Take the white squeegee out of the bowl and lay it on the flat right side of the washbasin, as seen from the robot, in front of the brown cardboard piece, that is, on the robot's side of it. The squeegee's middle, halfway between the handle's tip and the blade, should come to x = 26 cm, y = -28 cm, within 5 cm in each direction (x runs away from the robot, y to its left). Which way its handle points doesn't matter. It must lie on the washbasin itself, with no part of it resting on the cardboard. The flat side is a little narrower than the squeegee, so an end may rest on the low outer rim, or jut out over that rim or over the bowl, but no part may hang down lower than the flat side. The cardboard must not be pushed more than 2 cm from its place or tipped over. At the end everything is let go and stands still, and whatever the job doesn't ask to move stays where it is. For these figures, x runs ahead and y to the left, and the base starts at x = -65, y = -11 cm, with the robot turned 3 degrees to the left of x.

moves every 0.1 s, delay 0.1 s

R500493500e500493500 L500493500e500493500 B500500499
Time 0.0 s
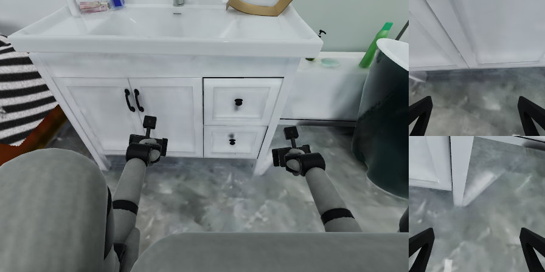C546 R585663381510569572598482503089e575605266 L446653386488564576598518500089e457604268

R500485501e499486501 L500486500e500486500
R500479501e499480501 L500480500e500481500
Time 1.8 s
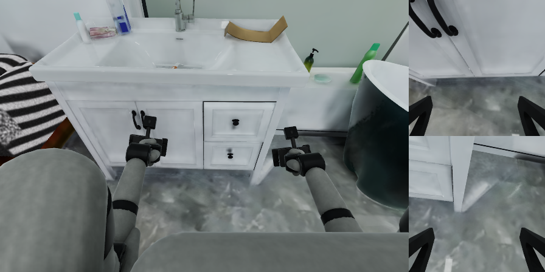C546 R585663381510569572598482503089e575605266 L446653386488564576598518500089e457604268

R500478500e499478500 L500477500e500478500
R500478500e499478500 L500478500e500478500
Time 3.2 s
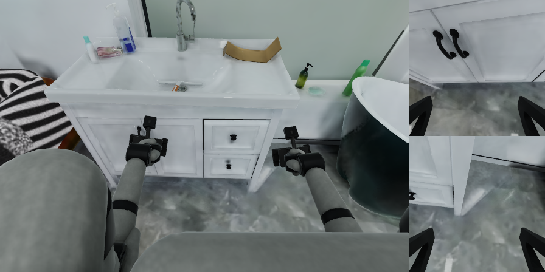C546 R585663381510569572598482503089e575605266 L446653386488564576598518500089e457604268

R500478500e499478500 L500478500e500478500
R500478500e500478500 L500478500e500478500
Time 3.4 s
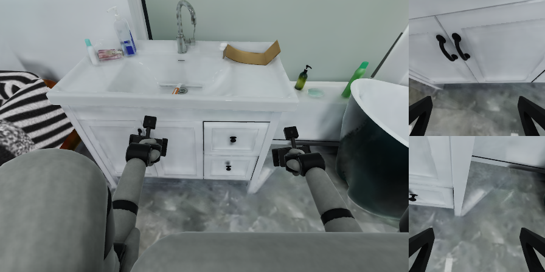C546 R585663381510569572598482503089e575605266 L446653386488564576598518500089e457604268

R500482500e500482500 L500482500e500482500
R500489500e500489500 L500489500e500489500
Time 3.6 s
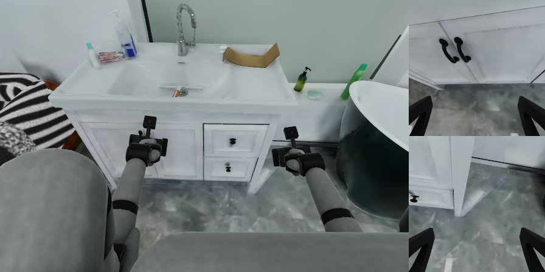C546 R585663381510569572598482503089e575605266 L446653386488564576598518500089e457604268

R500495501e499494501 L500495500e501494500
Re498496501 L499498500e501496500
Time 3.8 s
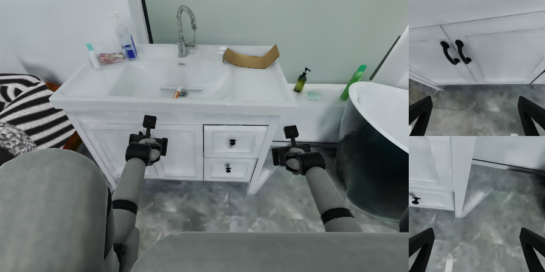C546 R584662381510569572598483503089e575605266 L446653386489564576598518500089e457604268

Re498496500 L500498500e501496500
Re499496500 Le501496500
L500498500
L499498500
L499498500
L500498500
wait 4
L494494495499499499470
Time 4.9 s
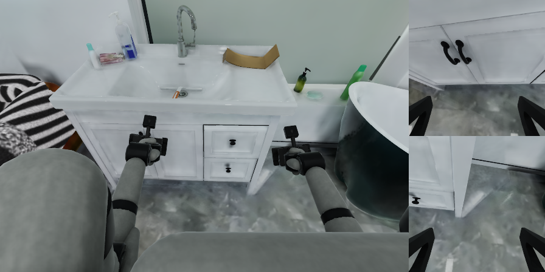C546 R584662381510569572598483502089e575605266 L446653386489564576598518500089e457604268

L488489491499498499470
L475480484498496498483
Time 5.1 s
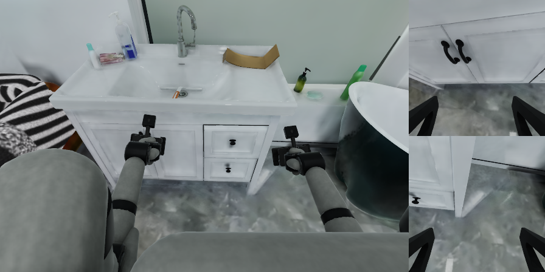C546 R584662381510569572598483502089e575605266 L445651386488564576599517500068e456604267

L468477476496495496500
L462471472496495495500
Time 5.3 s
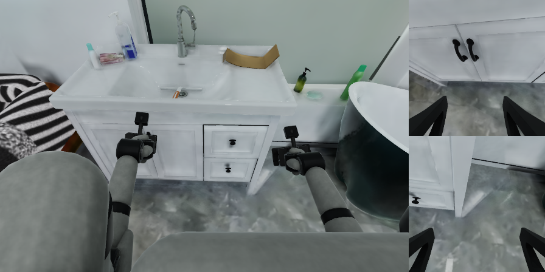C546 R584662381510569572598483502089e575605266 L439646382486566574599516504058e454604265

L462469470496495494500
L461468469495495495500
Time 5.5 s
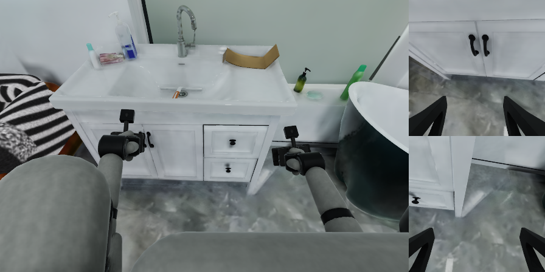C546 R584662381510569572598483502089e575605266 L433641378485568572599513508059e451604262

L462468469495495495500
L463467471496495494500
